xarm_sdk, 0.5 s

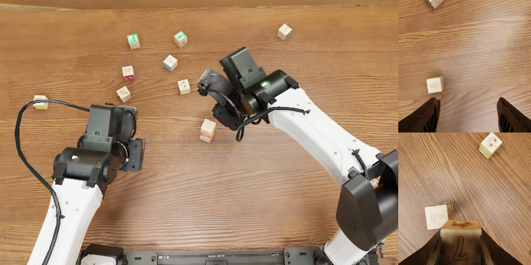R 355 -10 138, 23 34 -91, 84 -55 1, 30. L 261 208 158, 40 -7 -91, -16 -99 0, 52. Camera 38 53 907, 32 -1 -95, -2 -100 0
right.set_servo_cartesian([355.4, -9.5, 138.2, 179.4, -24.0, 57.0])
right.set_gripper_position(258)
left.set_servo_cartesian([260.8, 208.4, 157.9, 180.0, -24.2, -9.3])
left.set_gripper_position(447)

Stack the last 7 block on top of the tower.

right.set_servo_cartesian([334.8, 17.8, 112.7, 180.3, -23.9, 64.8])
right.set_gripper_position(156)
left.set_servo_cartesian([260.8, 208.4, 157.9, 180.0, -24.1, -9.3])
left.set_gripper_position(452)
